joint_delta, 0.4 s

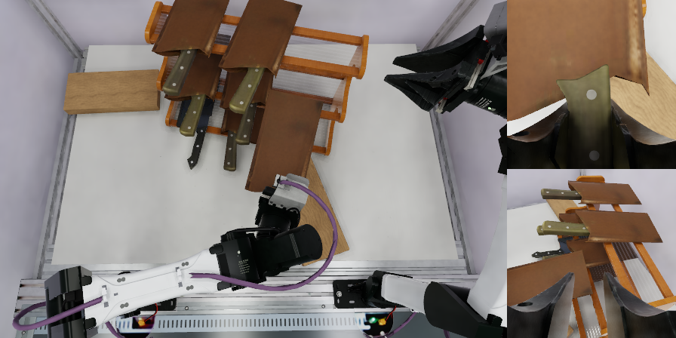R joints -11 85 113 -37 -71 -17, 345 -213 482, 50 87 -5, 87 -49 12, 30. L joints -76 92 75 -28 -50 -34, 212 -55 199, 85 -26 -46, -31 -95 -4, 32. Camera 56 15 885, 31 -2 -95, -1 -100 1

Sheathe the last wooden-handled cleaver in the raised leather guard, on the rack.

R500500500500500500499 L571563561558566586468
